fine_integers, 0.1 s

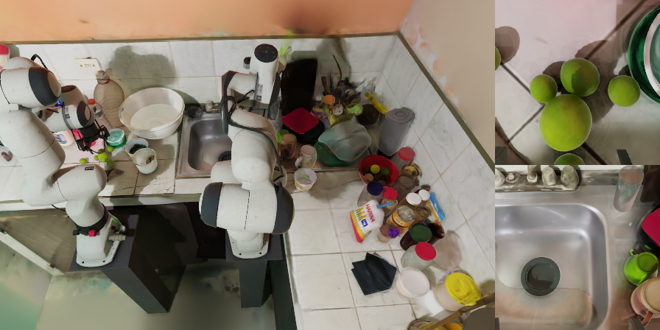R 354 -359 409, 49 0 -87, -1 -100 0, 88. L 413 402 93, 0 0 -100, 71 -70 -1, 76. Camera -599 -267 1189, 62 -3 -78, -5 -100 0
35362,-35881,40931,-30389,133,-7877,8754,41262,40154,9266,-28960,-12060,38,7587

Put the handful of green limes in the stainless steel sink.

35362,-35882,40932,-30389,134,-7877,8755,41353,40330,8613,-28963,-12056,16,7549
